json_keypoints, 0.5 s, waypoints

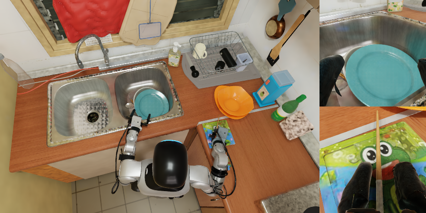R 271 -289 20, 84 -17 -52, -20 -98 0, 24. L 346 144 42, 98 -19 -8, -19 -98 -7, 78. Camera -118 26 1010, 47 2 -88, 7 -100 2
{"right": {"points": [170.8, -268.5, 81.6, 275.9, -267.4, 19.8, 267.0, -310.6, 19.6]}, "left": {"points": [228.6, 166.8, 52.1, 336.6, 96.4, 38.4, 355.6, 192.2, 45.7]}}

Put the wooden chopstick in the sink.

{"right": {"points": [171.4, -267.4, 73.5, 274.7, -279.0, 12.8, 270.5, -298.6, 12.6]}}
